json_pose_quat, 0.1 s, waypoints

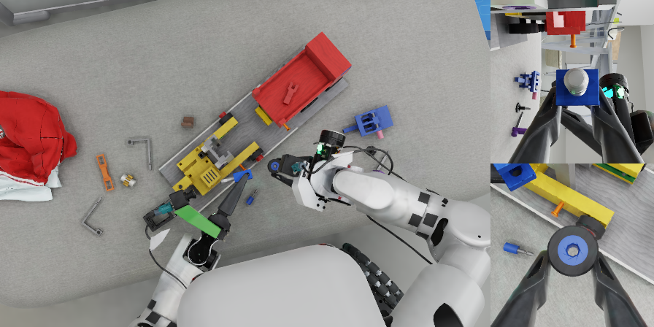R 264 -74 103, 38 62 -68, 86 -50 2, 25. L 256 -2 112, 72 -69 0, -2 -2 100, 19. Camera 204 9 1023, 9 -3 -100, -22 -97 1
{"right": {"position": [0.264, -0.074, 0.103], "rotation": [0.190, -0.793, -0.461, -0.351], "gripper": 0.025}, "left": {"position": [0.256, -0.002, 0.112], "rotation": [0.645, 0.655, 0.269, 0.288], "gripper": 0.019}}

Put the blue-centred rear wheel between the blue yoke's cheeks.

{"right": {"position": [0.259, -0.052, 0.119], "rotation": [0.200, -0.791, -0.478, -0.327], "gripper": 0.000}, "left": {"rotation": [0.644, 0.656, 0.270, 0.287], "gripper": 0.000}}
